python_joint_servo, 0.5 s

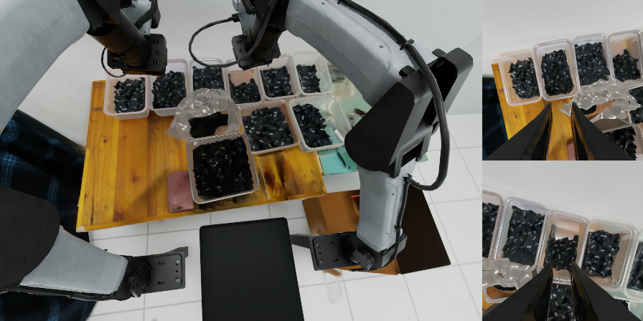R joints 26 132 127 -61 4 10, 497 -42 138, 39 10 -91, 26 -97 0, 28. L joints -11 108 100 -58 -1 -3, 443 185 184, 40 -5 -91, -14 -99 -1, 29. Camera 83 44 548, 32 -9 -94, -10 -99 6
right.servo_j([0.445, 2.311, 2.218, -1.063, 0.078, 0.167])
right.gripper.move(0.028)
left.servo_j([-0.188, 1.882, 1.749, -1.018, -0.025, -0.045])
left.gripper.move(0.029)

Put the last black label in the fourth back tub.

finish()
